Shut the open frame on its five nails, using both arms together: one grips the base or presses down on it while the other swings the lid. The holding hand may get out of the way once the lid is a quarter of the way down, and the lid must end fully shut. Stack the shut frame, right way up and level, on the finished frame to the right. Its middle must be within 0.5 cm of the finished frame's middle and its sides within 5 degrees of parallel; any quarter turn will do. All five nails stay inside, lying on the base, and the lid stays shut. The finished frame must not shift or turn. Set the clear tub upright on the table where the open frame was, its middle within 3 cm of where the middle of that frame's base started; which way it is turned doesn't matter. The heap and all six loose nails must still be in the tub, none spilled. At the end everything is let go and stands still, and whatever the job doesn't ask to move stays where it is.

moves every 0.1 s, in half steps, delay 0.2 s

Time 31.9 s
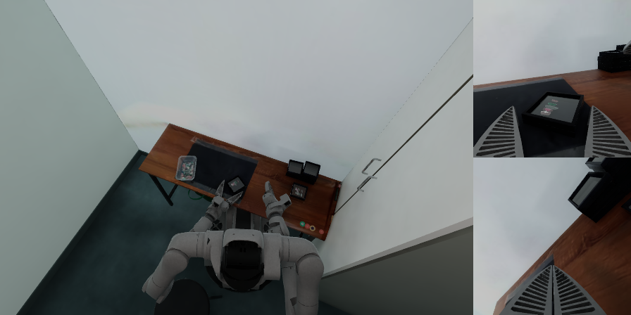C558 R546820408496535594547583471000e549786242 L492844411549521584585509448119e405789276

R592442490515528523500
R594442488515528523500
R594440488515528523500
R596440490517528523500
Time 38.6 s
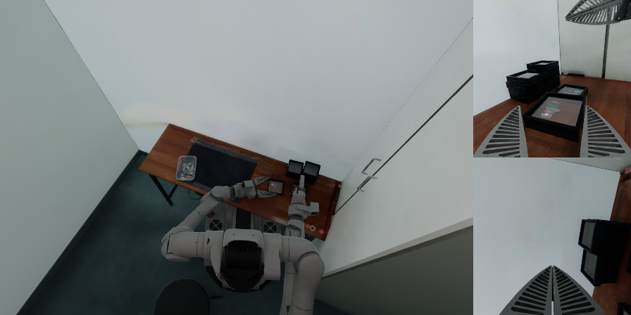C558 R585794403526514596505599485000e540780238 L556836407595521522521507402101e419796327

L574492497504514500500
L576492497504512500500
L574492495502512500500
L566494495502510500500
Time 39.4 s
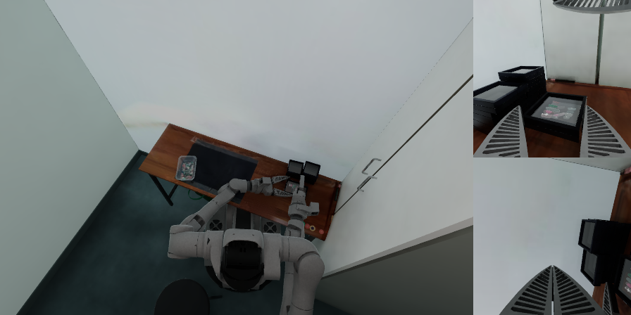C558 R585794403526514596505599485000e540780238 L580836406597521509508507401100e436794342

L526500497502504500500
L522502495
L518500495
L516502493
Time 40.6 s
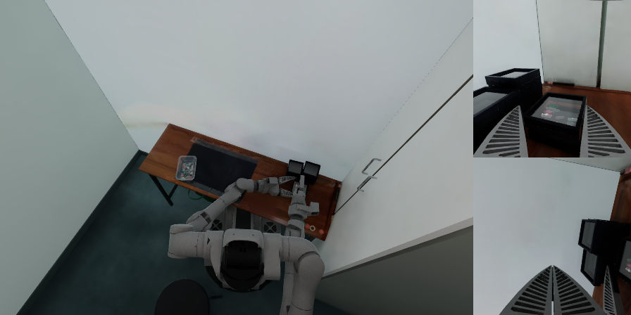C558 R585794403526514596505599485000e540780238 L588837405598520507506507400100e444793345

L502502496
L502500496
L502500496
L502500496
L502502496
L502504496
L502502496
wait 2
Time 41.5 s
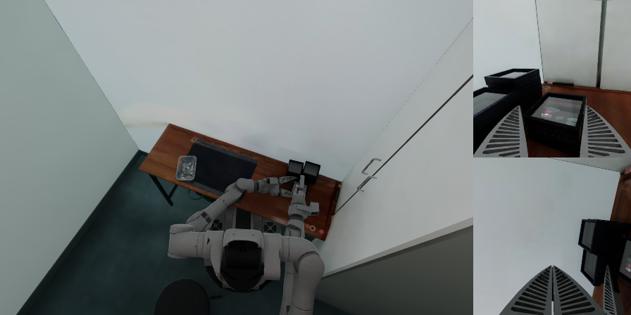C558 R585794403526514596505599485000e540780238 L588837405598521507506508400100e444793345

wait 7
L500504500
L500508500
L500510502500502502500
L500510502
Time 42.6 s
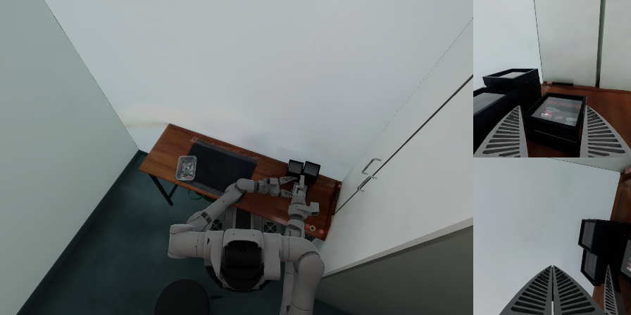C558 R585794403526514596505599485000e540780238 L589838405598520507505508400100e444793346

L500506502
L500506500
hold
hold
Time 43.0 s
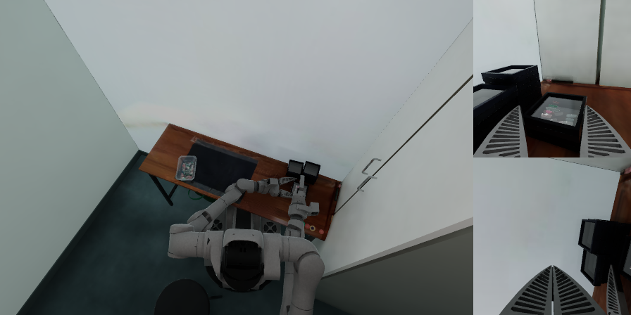C558 R585794403526514596505599485000e540780238 L589839405598521507505508400100e445793346

hold
hold
hold
L500500500500500500520
L500500500500500500520
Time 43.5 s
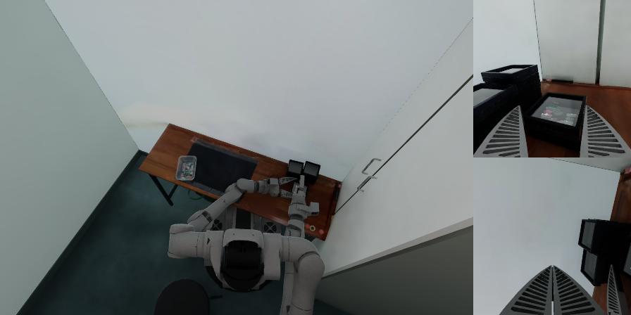C558 R585794403526514596505599485000e540780238 L589839405598521506505508400100e445792346

L500500500500500500514
hold
hold
hold
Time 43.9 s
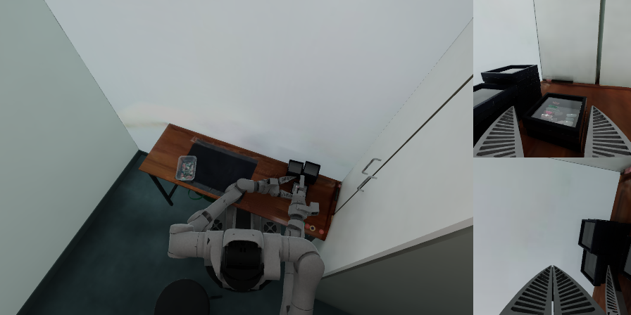C558 R585794403526514596505599485000e540780238 L589839405598521506505508400118e445792346

hold
L492486500
L484470501
L458468506500492502500
L440468509498488502500
L442480507498488502500
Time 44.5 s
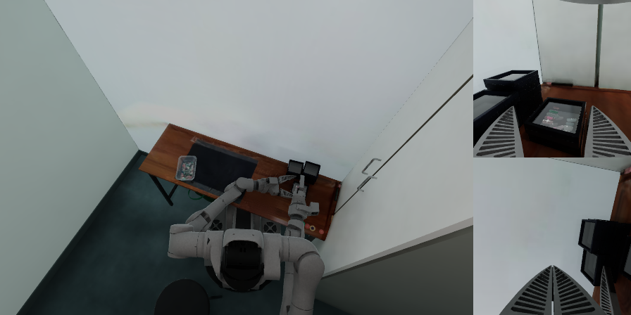C558 R585794403526514596505599485000e540780238 L587835405598521507505509401119e442793345

L438494509498486504495
L431500513498482504495
L425504513498482506494
L424506509498482506493
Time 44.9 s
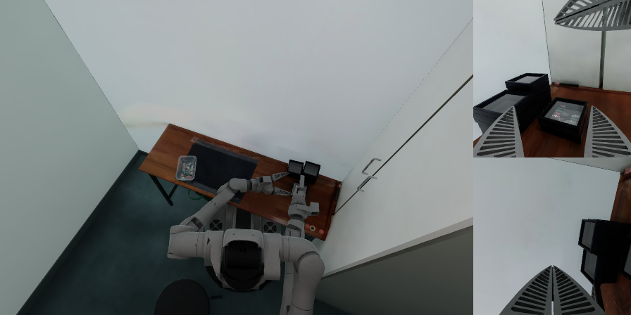C558 R585794403526514596505599485000e540780238 L574829409596522518515511402113e430796336

L422504512498482504494
L424506509496482504500
L424506511496482506495
L424504509496482506495
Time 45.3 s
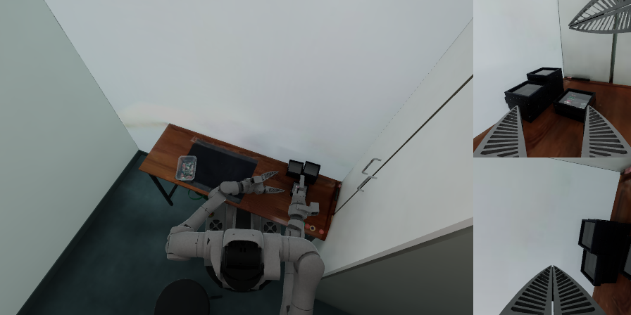C558 R585794403526514596505599485000e540780238 L559828412592525529527512404106e420797326

L424504509496482504500
L426504507496482504495
L426504507496482504495
L428504507496482504500
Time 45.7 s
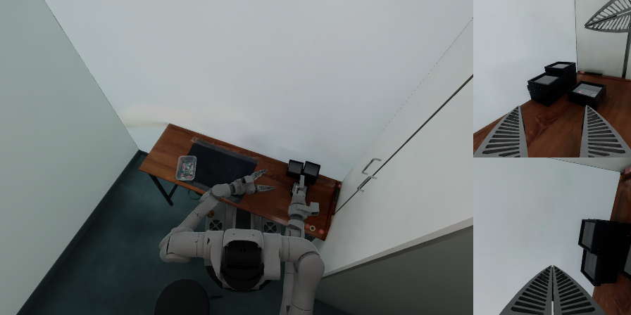C558 R585794403526514596505599485000e540780238 L544827416587528541539513409099e412796318

L426506507496482504495
L426504507496480504495
L428506507496480504500
L430506507496480504495
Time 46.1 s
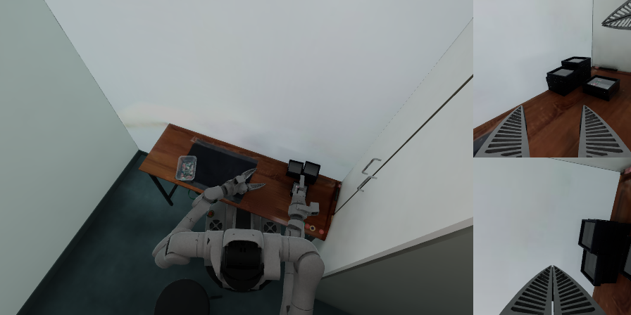C558 R585794403526514596505599485000e540780238 L529826419580531552550514415090e406794309

L426504509494480504495
L428504507494480504500
L428504507496478504495
L428504505494478504495
